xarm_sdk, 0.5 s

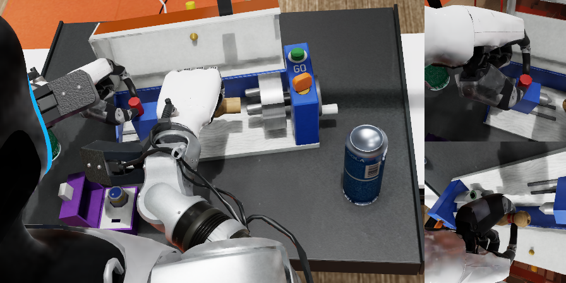R 390 -2 85, 46 5 -89, 89 7 46, 17, tips 11 87 182, 0 120 181, -11 83 117, -28 85 117, -46 87 119. L 391 81 93, 14 -57 -81, -99 -12 -9, 16, tips 6 -85 182, -4 -120 178, -16 -83 118, -33 -83 117, -51 -87 118. Camera -117 -199 740, 55 19 -81, 11 -98 -16
right.set_servo_cartesian([390.0, -2.2, 84.7, 152.6, -0.6, 95.0])
right.set_gripper_position(154)
right.move_thumb(10.5, 87.2, 181.6)
right.move_index(-0.2, 120.1, 180.9)
right.move_middle(-10.7, 82.5, 116.6)
right.move_ring(-28.0, 84.6, 116.9)
right.move_little(-46.0, 87.2, 119.1)
left.set_servo_cartesian([391.1, 81.4, 93.0, -173.5, -35.4, -86.9])
left.set_gripper_position(143)
left.move_thumb(6.1, -85.3, 182.1)
left.move_index(-4.1, -120.2, 178.4)
left.move_middle(-15.6, -83.4, 117.7)
left.move_ring(-33.0, -83.3, 116.9)
left.move_little(-50.8, -87.1, 117.9)

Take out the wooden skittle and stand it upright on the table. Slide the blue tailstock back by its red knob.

right.set_servo_cartesian([351.8, -11.0, 118.5, 148.0, -24.1, 91.9])
right.set_gripper_position(0)
right.move_middle(-10.7, 82.6, 116.5)
left.set_servo_cartesian([391.2, 81.1, 93.0, -173.5, -35.5, -86.9])
left.set_gripper_position(0)
left.move_thumb(6.1, -85.5, 182.0)
left.move_index(-4.1, -119.8, 178.2)
left.move_ring(-33.0, -83.3, 116.8)
